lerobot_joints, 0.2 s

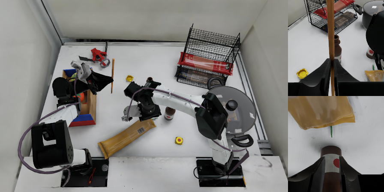R joints 56 117 96 -68 3 -51, 239 -15 72, 4 -2 -100, 96 29 3, 20. L joints 9 79 35 64 75 -18, 325 189 247, 39 -91 9, -92 -40 0, 6. Camera -155 46 951, 49 -1 -87, 0 -100 1
{"right_j1.pos": 56.3, "right_j2.pos": 117.4, "right_j3.pos": 96.4, "right_j4.pos": -68.1, "right_j5.pos": 3.0, "right_j6.pos": -51.0, "right_grip.pos": 23, "left_j1.pos": 9.3, "left_j2.pos": 78.8, "left_j3.pos": 35.1, "left_j4.pos": 63.9, "left_j5.pos": 75.1, "left_j6.pos": -18.4, "left_grip.pos": 7}

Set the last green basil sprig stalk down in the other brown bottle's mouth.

{"right_j1.pos": 55.5, "right_j2.pos": 117.7, "right_j3.pos": 95.4, "right_j4.pos": -67.4, "right_j5.pos": 0.7, "right_j6.pos": -51.7, "right_grip.pos": 22, "left_j1.pos": 9.3, "left_j2.pos": 79.2, "left_j3.pos": 34.7, "left_j4.pos": 64.5, "left_j5.pos": 75.1, "left_j6.pos": -18.4, "left_grip.pos": 0}
